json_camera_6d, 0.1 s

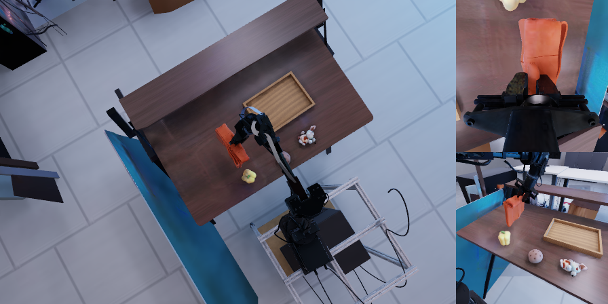R 33 -36 1024, -35 37 86, -76 43 -49, 9. Camera 1171, 0 -12 -99
{"arm": {"position": [0.033, -0.036, 1.024], "rotation": [0.550, 0.826, -0.125, -0.757, 0.430, -0.492], "gripper": 0.009}}

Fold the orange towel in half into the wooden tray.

{"arm": {"position": [0.059, -0.047, 1.017], "rotation": [0.385, 0.914, -0.124, -0.832, 0.286, -0.475], "gripper": 0.000}}
